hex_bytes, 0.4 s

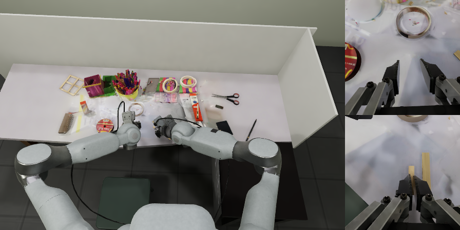R -60 1191 568, -40 81 44, 74 0 67, 8. L -184 1161 585, -9 82 57, 99 1 14, 30. Camera 1233, 2 88 48, 100 -2 0

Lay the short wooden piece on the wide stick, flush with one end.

81081582C7FE7FF807FFF7F77FB7FB800800800AE2
